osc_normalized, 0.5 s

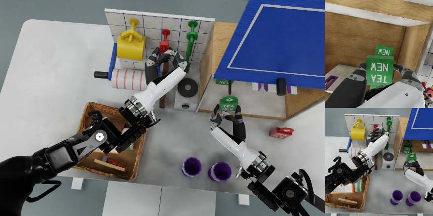R 424 -160 110, 99 -3 -13, 1 98 -18, 45, tips -3 134 203, -1 182 211, -20 118 166, -41 124 160, -62 131 156. L 515 35 217, 98 17 -7, 17 -99 -2, 23, tips 13 121 201, 14 164 216, 27 115 170, 49 119 164, 70 124 158. Camera 176 0 757, 32 3 -95, 13 -99 1

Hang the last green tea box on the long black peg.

[0.000, 0.000, 0.000, 0.000, 0.000, 0.000, 1.00, 0.000, 0.000, 0.000, 0.000, 0.000, 0.000, 0.000, 0.000, 0.000, 0.000, 0.000, 0.000, 0.000, 0.000, 0.000, 0.081, 0.001, -0.007, 0.000, 0.000, 0.000, 1.00, 0.000, 0.000, 0.000, 0.000, 0.000, 0.000, 0.000, 0.000, 0.000, 0.000, 0.000, 0.000, 0.000, 0.000, 0.000]
